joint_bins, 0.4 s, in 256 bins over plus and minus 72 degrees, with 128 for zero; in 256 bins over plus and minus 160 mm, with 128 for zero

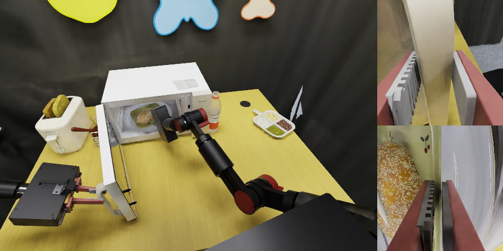R joints 142 -110 -86 -50 -15 50 89, 725 -97 78, 78 15 -60, -59 -12 -80, 4. L joints -119 -64 125 -101 -103 77 65, 392 125 175, -28 -90 -33, -96 29 0, 20. Torso joints 481. Base. Head -20 43. Camera 102 -22 638, 68 -25 -69, -36 -93 -1

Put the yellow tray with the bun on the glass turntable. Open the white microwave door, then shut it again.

129 128 128 129 128 128 128 60 128 128 128 128 128 128 128 0 128 128 128 128 128 128
